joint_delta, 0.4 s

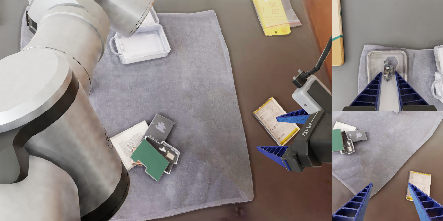R joints 2 -44 3 -122 -52 74 -111, 320 -254 82, 37 33 -87, 67 -74 0, 74. L joints -71 6 -43 -20 38 53 57, 551 79 18, 38 1 -93, 3 -100 0, 29. Camera 141 201 711, 32 -37 -87, -17 -93 33

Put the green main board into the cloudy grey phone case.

R500500500500500500500501 L532550489363483571451498
